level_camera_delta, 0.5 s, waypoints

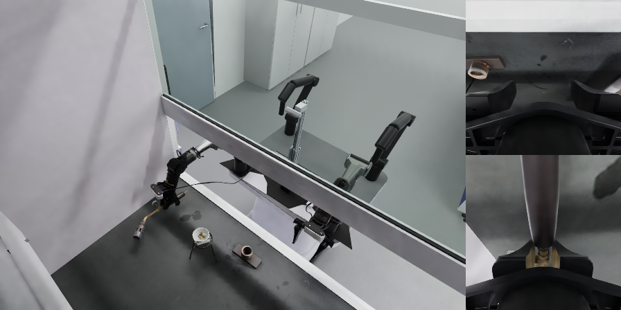R -325 1088 798, -34 89 -31, 68 0 -74, 20. L 278 1002 538, -38 81 -44, 75 0 -66, 83. Camera 1155, 0 69 73, 100 0 0

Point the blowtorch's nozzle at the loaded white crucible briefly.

R502542510505505495480 L500500500500500500501
